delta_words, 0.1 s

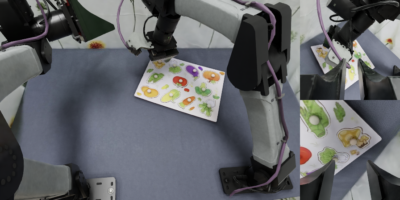R 66 497 465, -17 98 7, -42 -14 90, 51. L -98 314 388, 85 1 53, 45 -54 -71, 18. Camera 565, 3 88 48, 100 -4 0

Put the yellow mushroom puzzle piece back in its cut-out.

R right 6 up 31 near 11 tipaway 0 open 1 L right 0 tipaway 0 open 1
